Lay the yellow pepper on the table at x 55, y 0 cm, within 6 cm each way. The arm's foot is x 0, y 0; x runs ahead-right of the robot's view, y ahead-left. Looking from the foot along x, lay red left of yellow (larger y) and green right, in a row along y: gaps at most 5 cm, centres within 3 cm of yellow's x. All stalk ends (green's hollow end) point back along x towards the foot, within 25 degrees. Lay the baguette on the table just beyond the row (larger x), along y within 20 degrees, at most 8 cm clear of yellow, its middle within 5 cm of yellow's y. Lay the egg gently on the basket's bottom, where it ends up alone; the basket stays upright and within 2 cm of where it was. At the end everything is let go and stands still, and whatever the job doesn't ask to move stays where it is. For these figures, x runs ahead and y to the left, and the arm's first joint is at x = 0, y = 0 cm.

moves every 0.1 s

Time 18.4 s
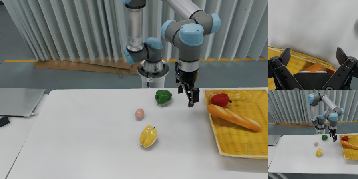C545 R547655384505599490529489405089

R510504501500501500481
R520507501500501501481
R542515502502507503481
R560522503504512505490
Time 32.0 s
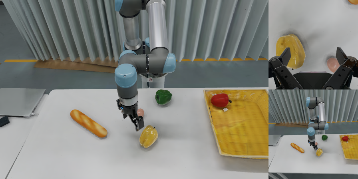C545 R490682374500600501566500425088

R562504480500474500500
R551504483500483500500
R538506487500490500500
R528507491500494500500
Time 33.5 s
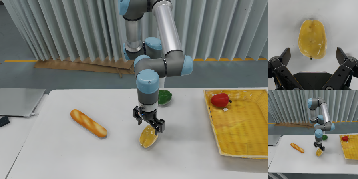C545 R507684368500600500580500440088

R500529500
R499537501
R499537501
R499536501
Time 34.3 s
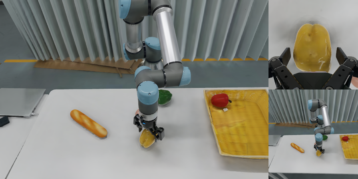C545 R507698368500600500580500440088

R500513501
R499509501
R499505501
R499503502
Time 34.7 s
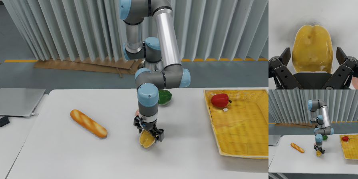C545 R507701368500600500580500440088

R499502502
R499502502
hold
hold
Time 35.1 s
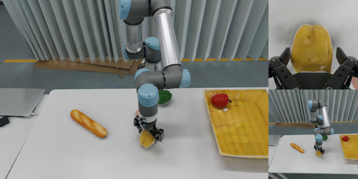C545 R507701368500600500580500440088

hold
hold
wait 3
R501499499500500500460
R501499499500500500460
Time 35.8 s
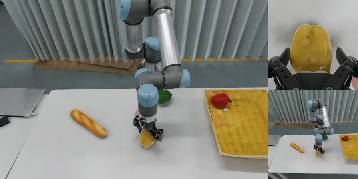C545 R507701369500600501580500440088

R501499499500500500460
hold
R501499500500500500460
R500500500500500500460
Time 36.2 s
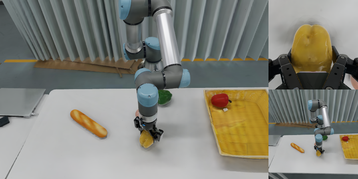C545 R507701368500600500580500439070

R500489501500500500460
R500479501500500500460
R493460506
R485443512
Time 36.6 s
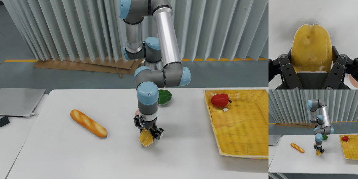C545 R507697369500600501580501440070

R466439527
R449439540
R433451554499499500490
R422463563
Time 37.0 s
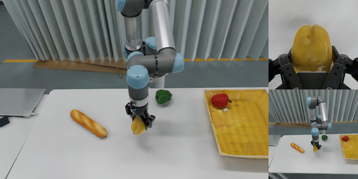C545 R496683377500600500580500440070

R415476570500498500490
R412485573
R410494575
R409500575500498500490
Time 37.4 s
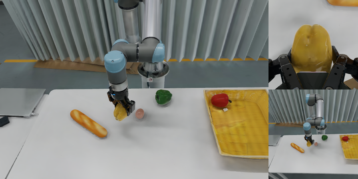C545 R475679394500600501581501441070

R411510574
R412518572
R425529562
R437537553
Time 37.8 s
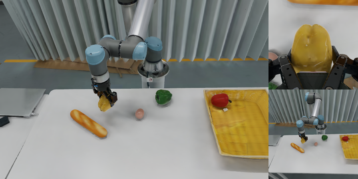C545 R456682409500600501581501442070

R456539538
R471539526
R483535515
R491530509
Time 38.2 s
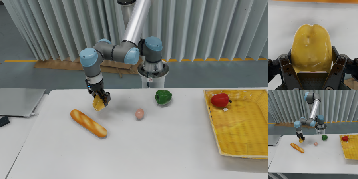C545 R446691417500600500581500442070

R495521505
R498513503
R499508501
R499504501
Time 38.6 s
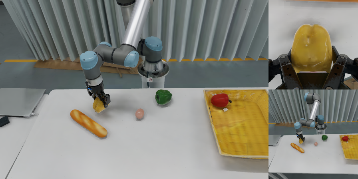C545 R445695418500600500581500442070

R499503501
hold
hold
hold
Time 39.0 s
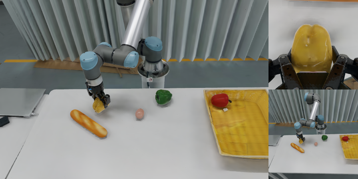C545 R445696418500600500581500442070

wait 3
R500504499
R500510499
R500513500
R500514500
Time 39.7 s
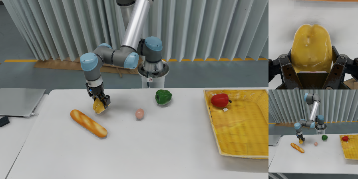C545 R445697418500600500581500442070

R501512500
R500510500
R500507500
R500504500
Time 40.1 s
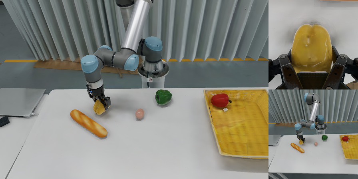C545 R445700418500600500581500442070

R500503500
R500501500
hold
hold
hold
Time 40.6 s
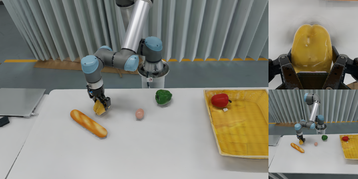C545 R445701418500600500581500442070

R500500500500499500515
R500500500500499500515
R500499500500499500515
R500499500500500500515
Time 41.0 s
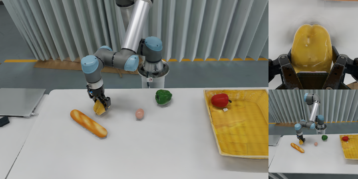C545 R445701418500600500582500442077

R500489500500500500514
R500480500
R501464499
R501451499
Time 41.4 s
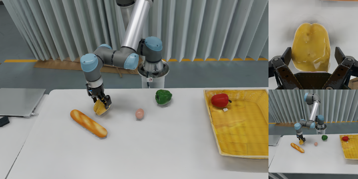C545 R445697419500600501582500442084

R513451496500499500500
R524454493
R548463488499494500500
R567471483499490500500
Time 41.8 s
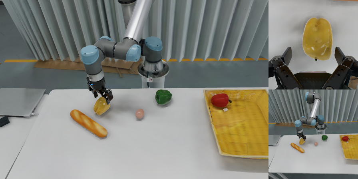C545 R450687417500600501583500444084

R584480479499486500500
R595488478500483500500
R599495477500482500500
R601500477500481500500
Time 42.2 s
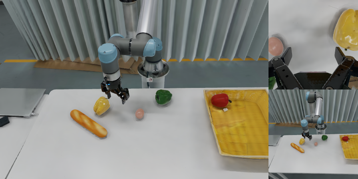C545 R471683412500600501589500455084

R590506480500484500500
R580510482499487500500
R562513486499491500500
R547515489499494500500
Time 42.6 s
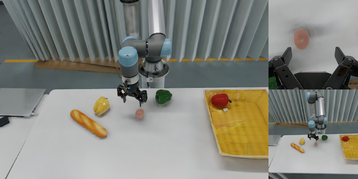C545 R491685407500600500594500466084

R532516493500497500500
R521517496
R512513498
R507509499
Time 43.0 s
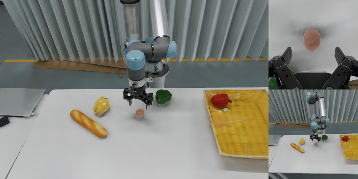C545 R497689406500600500595500468084

R504505499
R502503499
R502502499
hold
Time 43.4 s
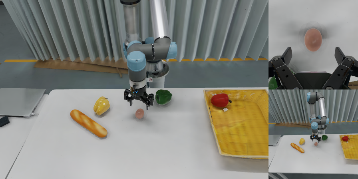C545 R497690406500600501595500468084

hold
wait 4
R499510501
R499520501
R499528501
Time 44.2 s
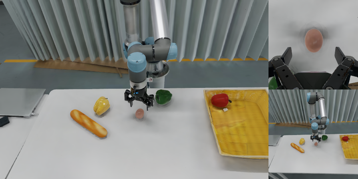C545 R498692406500600501595500468084

R499533500
R499531500
R499529500
R499524500
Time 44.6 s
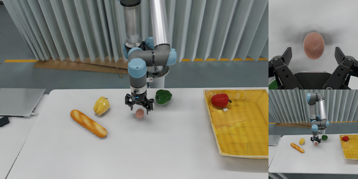C545 R498699406500600501595500468084

R499520500
R499513500
R499508500
R499505501
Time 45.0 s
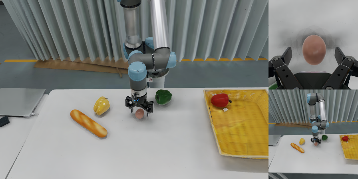C545 R498703406500600501595500468084

R499502501
R499501501
hold
hold
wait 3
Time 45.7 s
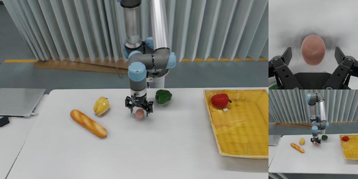C545 R497704406500600501595500468084

R501500499499500500460
R501500499499500500460
R501499499499500500460
hold
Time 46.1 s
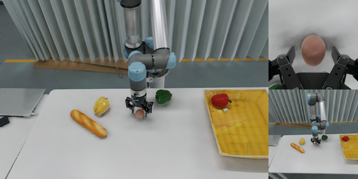C545 R497704406500600500595500468066

R500499500500500500460
R500498500500500500460
R500489500500500500460
R500479500500500500460
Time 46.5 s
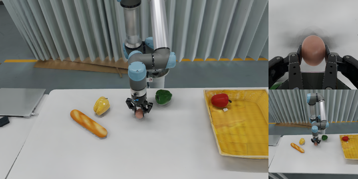C545 R497703406500600500595500468044

R509461498500500500460
R517446496500501500490
R539440492500507500490
R558439489500512500490
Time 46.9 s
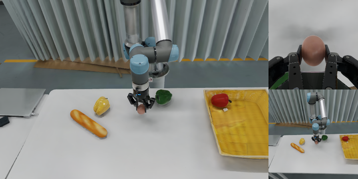C545 R502692405500600500594500466044

R577449486500520500490
R591459483500526500490
R599471482500532500490
R605480481500535500490
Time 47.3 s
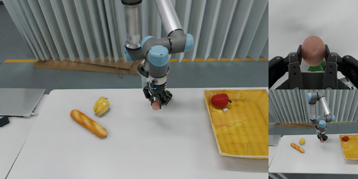C545 R519682402500600500587500451044

R607487480500537500490
R609493480501538500490
R609495480501539500490
R610496480501539500490
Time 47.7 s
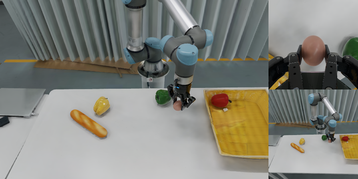C545 R548678396500600500565500424044

R610497480501539500490
R610497480500539500490
R610498480500539500490
R610498480500539500490
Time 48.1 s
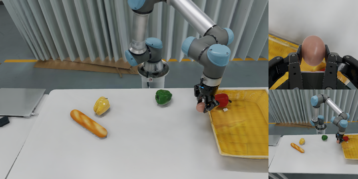C545 R574677391500600500537500407044

R610502480500539500490
R610505480501538500490
R607515480501534500490
R604524481501529500490
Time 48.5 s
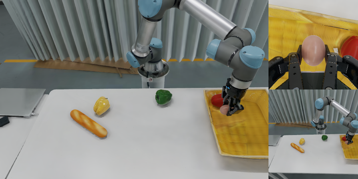C545 R601678386500600500506500400044

R587536484501521500490
R571544488500515500490
R548545492500509500490
R531544494500505500490
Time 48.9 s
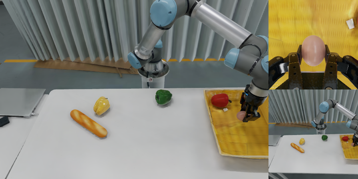C545 R619686383500600500492500400044

R518537496
R509531498
R504522499
R502515500
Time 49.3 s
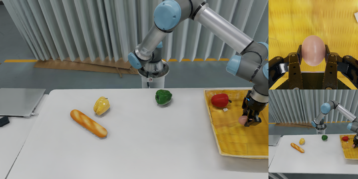C545 R622693382501600500490500400044

R501510500
R500507500
R500505500
R500504500
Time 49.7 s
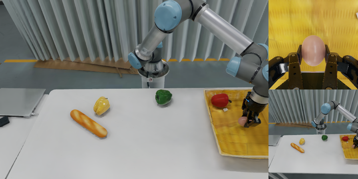C545 R622695382501600500490500400044

R500502500
hold
hold
hold
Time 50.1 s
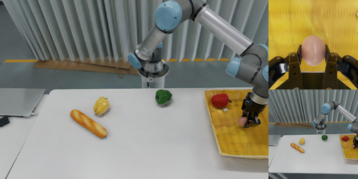C545 R622696382500600500490500400044

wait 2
R500504500
R500509500
R500512500
R499515500
R500514500
R500512500
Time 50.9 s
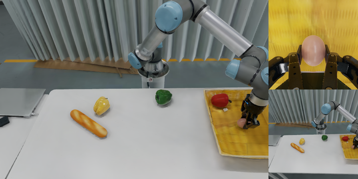C545 R622698382500600500490500400044

R500509500
R499506500
R499504500
R499502500
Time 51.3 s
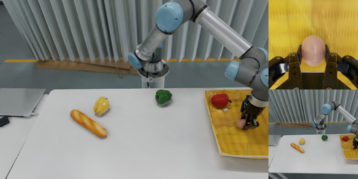C545 R622700382500600500490500400044

hold
hold
R500501500500500500540
R500501500500500500540
R500501500500500500540
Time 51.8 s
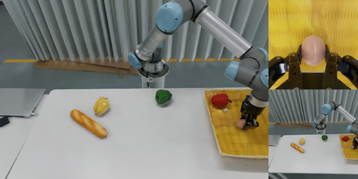C545 R622700382500600500490500400045

R500500500500500500540
R500490500500500500540
R500479500500500500527
R497462506500500500512
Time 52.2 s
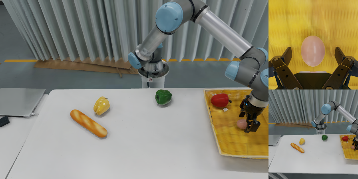C545 R622700382500600500490500400084

R495446512500500500505
R486443532
R478444550
R470455569
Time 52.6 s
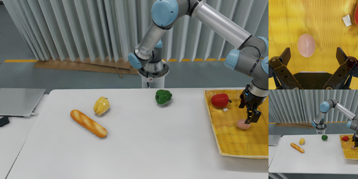C545 R619687389500600500490500400089

R464467582
R465478580500499500500
R467486575
R473493561
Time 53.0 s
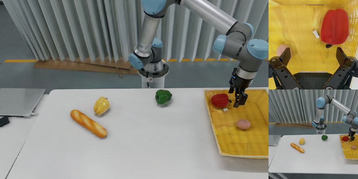C545 R612681405500600501490501400089

R478497550
R484501536
R489503527
R493503517
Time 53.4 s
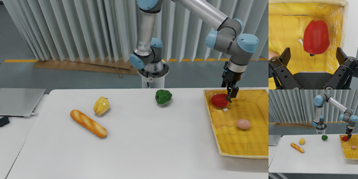C545 R606681416499600501491501400089

R496501510
R499500505
R500498503
R501498502
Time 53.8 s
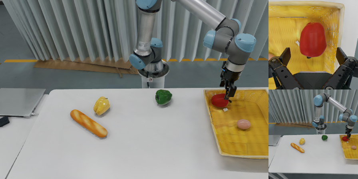C545 R605682419499600501491501400089

R501497501
R501498501
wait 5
R499509500
R499518500
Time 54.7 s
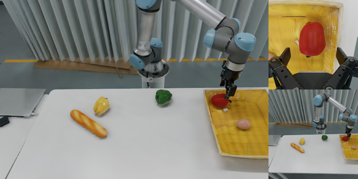C545 R606682419500600500491500400089

R499528500
R499536499
R500536499
R500535499
